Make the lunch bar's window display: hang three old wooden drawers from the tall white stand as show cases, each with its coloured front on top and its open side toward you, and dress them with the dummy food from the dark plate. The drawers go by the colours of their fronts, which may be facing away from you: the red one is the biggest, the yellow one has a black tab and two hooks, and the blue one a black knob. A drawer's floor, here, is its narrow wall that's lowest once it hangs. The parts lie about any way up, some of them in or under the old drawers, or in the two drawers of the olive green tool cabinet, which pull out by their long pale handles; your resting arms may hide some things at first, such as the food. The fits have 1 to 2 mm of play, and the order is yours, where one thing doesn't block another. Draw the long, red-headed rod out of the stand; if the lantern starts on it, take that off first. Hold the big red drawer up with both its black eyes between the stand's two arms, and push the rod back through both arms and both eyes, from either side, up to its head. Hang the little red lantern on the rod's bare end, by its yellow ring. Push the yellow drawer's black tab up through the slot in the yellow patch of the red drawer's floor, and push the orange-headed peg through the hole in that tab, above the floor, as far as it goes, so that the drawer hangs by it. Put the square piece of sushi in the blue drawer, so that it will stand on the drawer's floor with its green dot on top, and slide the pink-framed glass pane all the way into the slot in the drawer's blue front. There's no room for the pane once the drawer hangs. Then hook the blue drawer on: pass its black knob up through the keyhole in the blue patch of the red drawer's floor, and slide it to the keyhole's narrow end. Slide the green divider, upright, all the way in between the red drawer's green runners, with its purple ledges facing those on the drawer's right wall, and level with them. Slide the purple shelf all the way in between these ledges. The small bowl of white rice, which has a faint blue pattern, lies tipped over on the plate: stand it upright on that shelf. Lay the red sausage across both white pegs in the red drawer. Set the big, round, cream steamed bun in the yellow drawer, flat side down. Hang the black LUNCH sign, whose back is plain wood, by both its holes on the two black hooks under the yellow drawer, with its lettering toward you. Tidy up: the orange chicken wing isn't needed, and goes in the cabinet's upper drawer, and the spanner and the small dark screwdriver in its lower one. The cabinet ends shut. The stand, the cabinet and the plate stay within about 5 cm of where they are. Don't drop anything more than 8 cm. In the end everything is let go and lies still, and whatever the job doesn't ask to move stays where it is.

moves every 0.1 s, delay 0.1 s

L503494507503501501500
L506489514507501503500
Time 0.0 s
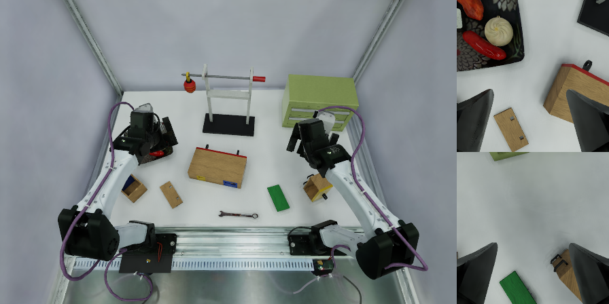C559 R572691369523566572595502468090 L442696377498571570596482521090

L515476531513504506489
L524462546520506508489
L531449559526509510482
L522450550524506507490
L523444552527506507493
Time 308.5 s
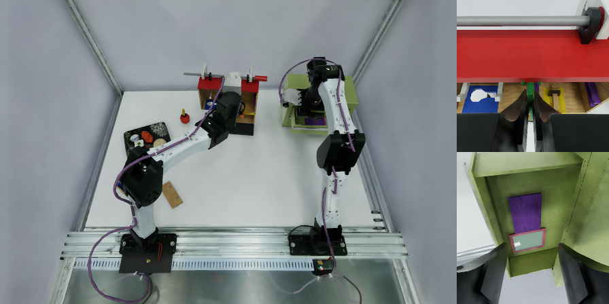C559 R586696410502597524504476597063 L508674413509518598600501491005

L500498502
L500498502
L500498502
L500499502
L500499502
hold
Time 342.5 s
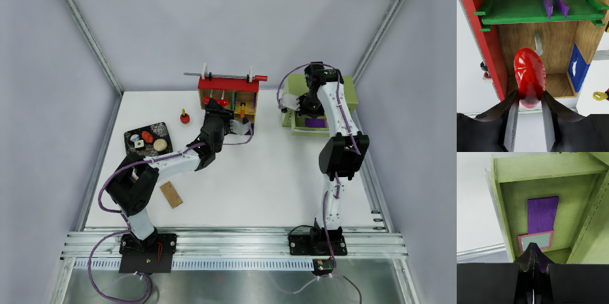C559 R584697403503598521503479598000 L490677407515505599496600496027

L501482500507497495490
L499483499506497495490
L498483499506497495490
L498483499506497495490
L498483499506497495490
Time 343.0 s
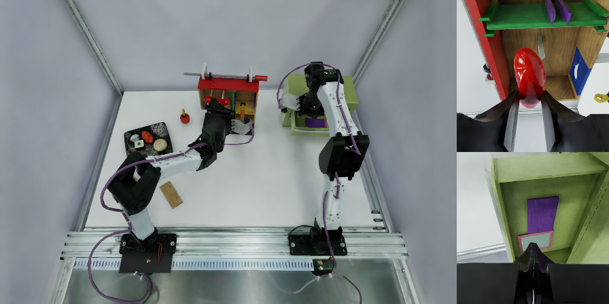C559 R584697403503598521503479598000 L491677407514504599496600497027

L498485499505497495490
L499489499504498496490
L499495500
hold
hold
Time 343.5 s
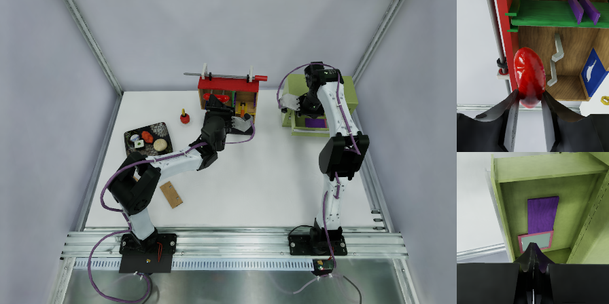C559 R584697403503598521503479598000 L491672407512497599501600503027

L501503500
L501502500
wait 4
L500502502499498502490
L499503503499496504490
L500503509499496504490
L499504512498496504490
L499504515498498503490
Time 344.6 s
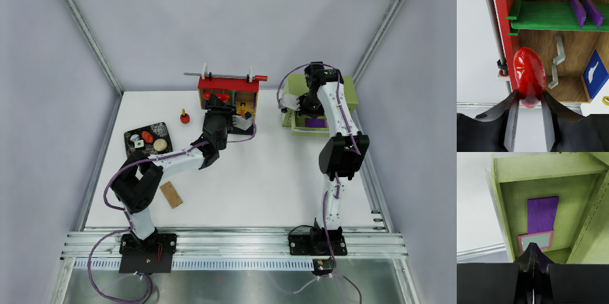C559 R584697403503598521503479598000 L491672408510497599500600503027

L498503517499498503490
L498503517
L495504518499498502490
L493504515
L493504513
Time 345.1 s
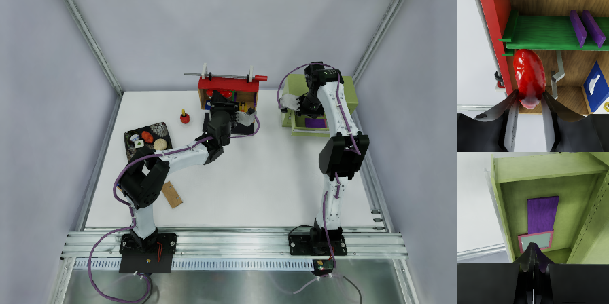C559 R584697403503598521503479598000 L493672413508497600499600503027

L496506511
L496507511
L496508510
L496508509
L496506508
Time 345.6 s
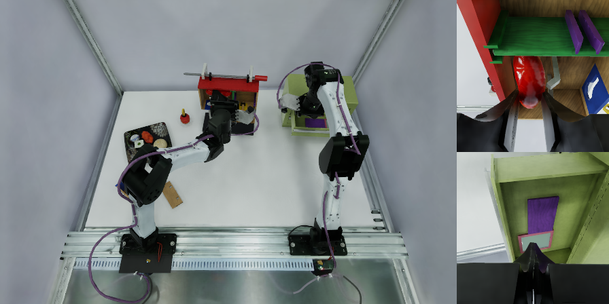C559 R584697403503598521503479598000 L493674415507498600499600502027

L497504507
L496503506
L496503505
L496502505
L496502505
L496502505
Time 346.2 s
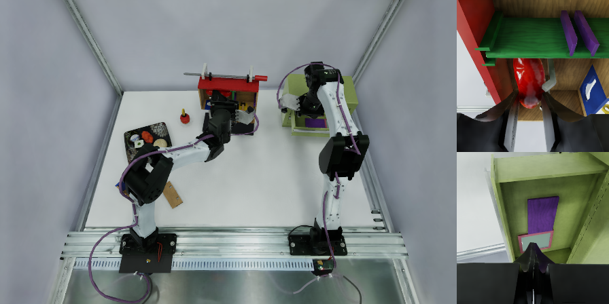C559 R584697403503598521503479598000 L493675416507498600498600502027

L497502504
L498501502
hold
hold
hold
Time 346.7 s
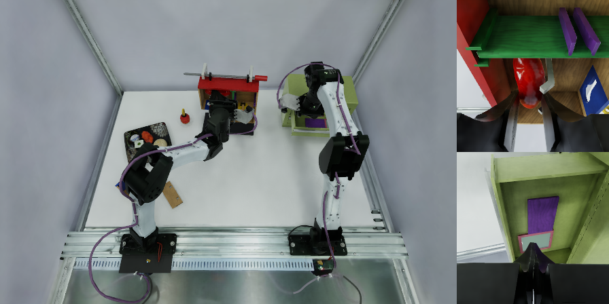C559 R584697403503598521503479598000 L492676417507499600498600502027

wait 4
L500502500
L500503500
L500503500
L500503500
L500503499499500501514
L500503499499500501512
L500503499499500501511
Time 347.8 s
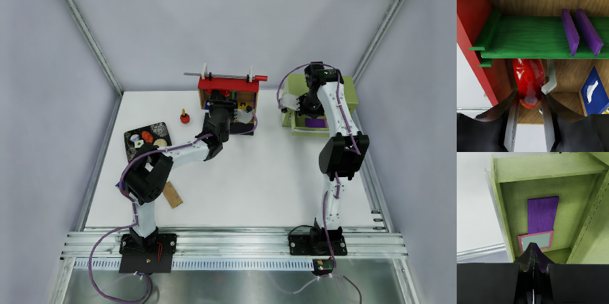C559 R584697403503598521503479598000 L492675417508498600498600502032

L499503500
L500503500
L500503500
L500502497
L501502494
L500502489
L500500484
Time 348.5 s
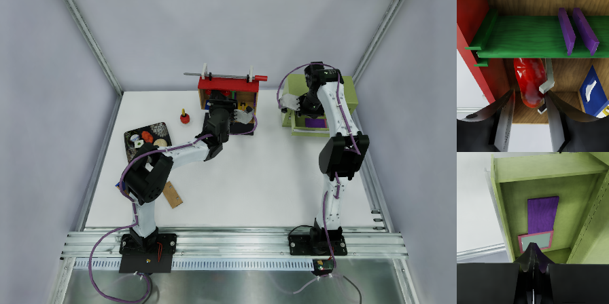C559 R584697403503598521503479598000 L492676417508499600498600502038

L497497480501499499500
L496495476
L493497469499496497500
L489497465498494494500
L480497465497488487505
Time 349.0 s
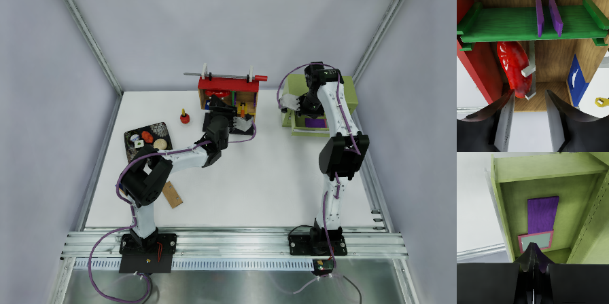C559 R584697403503598521503479598000 L491681411508501600495600499038

L471497468496484481505
L465500472495480478509
L462507473493478478506
L462512472492478478508
L463515470492478478505
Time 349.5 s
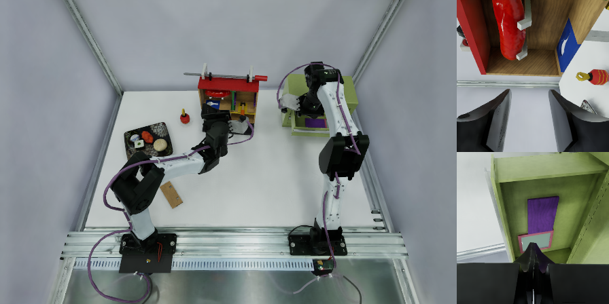C559 R584697403503598521503479598000 L483683402491507599513599495047

L462515469492477479508
L461515469492476479505
L461514469492476479508
L461511469493476479505
L462505470495476479508
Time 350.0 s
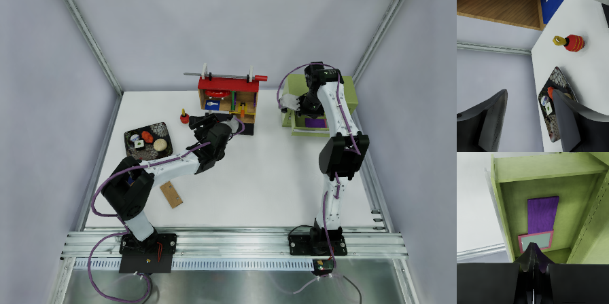C559 R584697403503598521503479598000 L472692394472523593537592489058

L462501470496476478505
L460500471496475479508
L459500471496475479505
L460501471496475480508
L462502470495476480505
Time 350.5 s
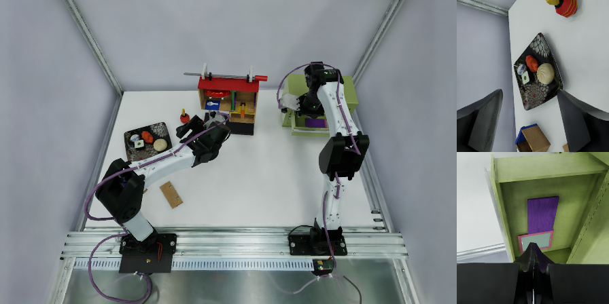C559 R584697403503598521503479598000 L462697386457539581559580493068

L465503471495477479508
L466502471495478479505
L467502471495478479508
L469502471495479479506
L470501472495479479509
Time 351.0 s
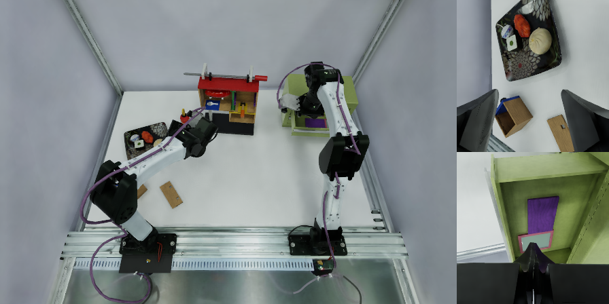C559 R584697403503598521503479598000 L450702378448556565576565505079

L472502472494479479505
L472503472494480480507
L472505471493480480505
L473506471493481480500
L472508469492481481500
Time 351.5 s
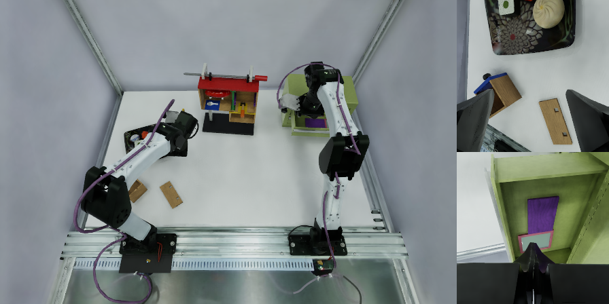C559 R584697403503598521503479598000 L439705371450573548587545522089

L473512467491481481500
L474514466490482481500
L475514466490482481500
L475512466490483481500
L477511466490483481500
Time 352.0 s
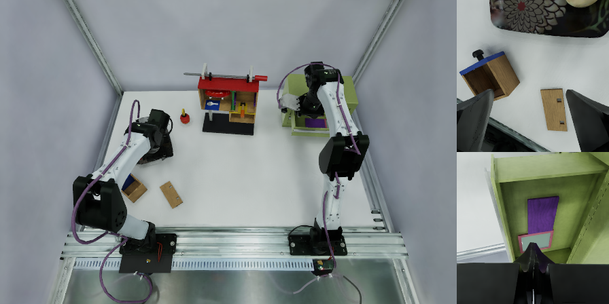C559 R584697403503598521503479598000 L427711364460586530587526541089

L478511466490483481500
L479511466490484480500
L480512466490484480500
L481511467490486480500
L485510469490488482500
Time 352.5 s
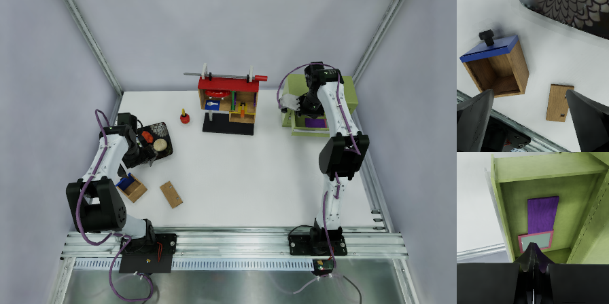C559 R584697403503598521503479598000 L415715356475596515578510562089

L491509473490492485500
L495510475490494486500
L498509477490495488500
L498507478491495489500
L499505479492496491500
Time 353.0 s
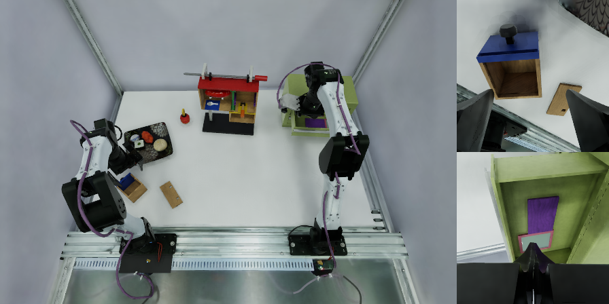C559 R584697403503598521503479598000 L408719351488599508569502572089

L500504481492496491500
L502502483493498493500
L502502484493498494500
L501501485494498494500
L500501484494497494500
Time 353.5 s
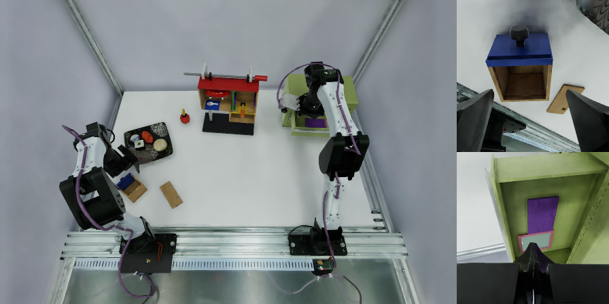C559 R584697403503598521503479598000 L405720349494600505566500576089

L501501485494497495500
L503500487494499496500
L506499488494500496500
L506499488494500496500
L506498488494500496500
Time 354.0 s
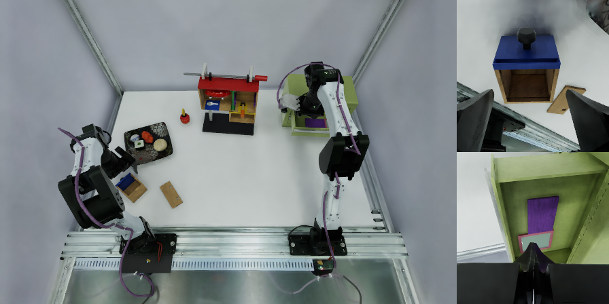C559 R584697403503598521503479598000 L404721348495600504563500577089

L506497489495500497500
L505497490496500497500
L503497493497500498500
L502497496
L500498499
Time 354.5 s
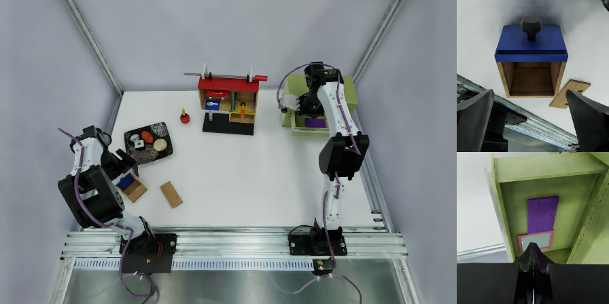C559 R584697403503598521503479598000 L406721345499600499563501577089

L499498502
L499498504
L498498504
L499499503
hold
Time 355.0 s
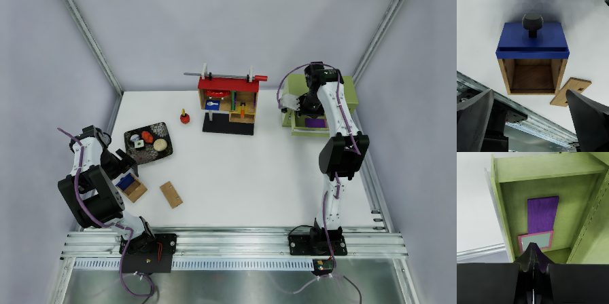C559 R584697403503598521503479598000 L406721345499600499563501577089

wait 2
L500506503501501501500
L500512505502501501500
L500523505
L501533503
L503536499
L503534498
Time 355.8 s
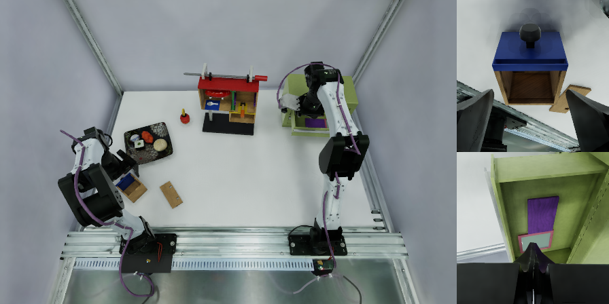C559 R584697403503598521503479598000 L405725346498600500563501577089

L502526500
L502521500501500500500
L502517499
L503516497
L504514496
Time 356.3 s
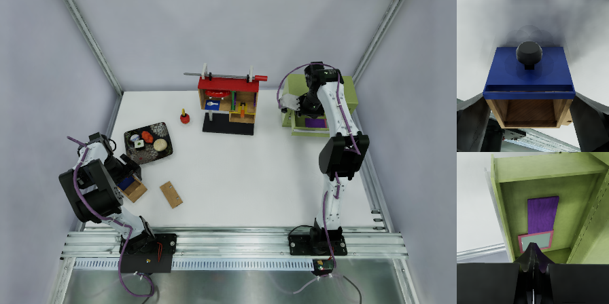C559 R584697403503598521503479598000 L405732346498600501563501577089

L505512495498501499500
L505509495
L504508495
L504507495
L504506495
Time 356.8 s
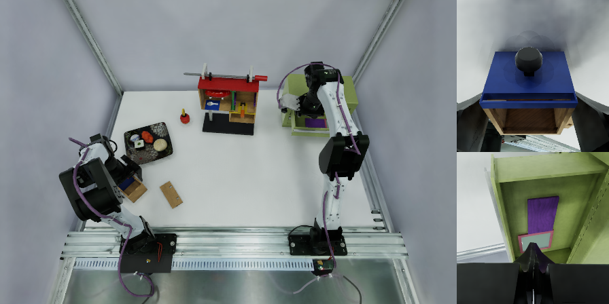C559 R584697403503598521503479598000 L405734346499600500563501577089

L504506495499500499460
L503504496499500499460
L502502498500500500460
L502502499500500500460
L502502499500500500460
